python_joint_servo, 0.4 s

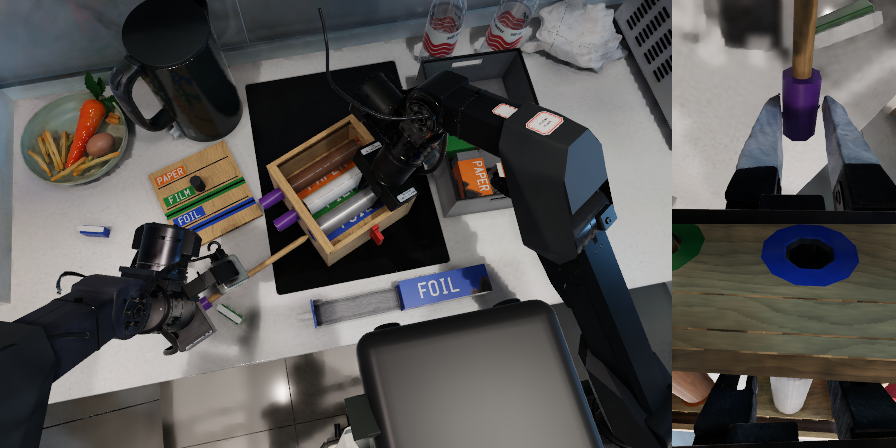R joints 28 134 -125 61 9 96, 396 -76 72, -6 32 -95, -93 -35 -6, 30. L joints -23 98 -54 26 9 48, 281 234 72, 8 3 -100, -93 -35 -9, 20. Camera 162 40 743, 29 -7 -96, -24 -97 0
right.servo_j([0.486, 2.346, -2.182, 1.072, 0.164, 1.681])
right.gripper.move(0.030)
left.servo_j([-0.397, 1.704, -0.951, 0.453, 0.161, 0.844])
left.gripper.move(0.020)

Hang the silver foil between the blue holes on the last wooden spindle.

right.servo_j([0.486, 2.346, -2.182, 1.074, 0.164, 1.681])
right.gripper.move(0.000)
left.servo_j([-0.428, 1.733, -0.991, 0.474, 0.171, 0.815])
left.gripper.move(0.000)
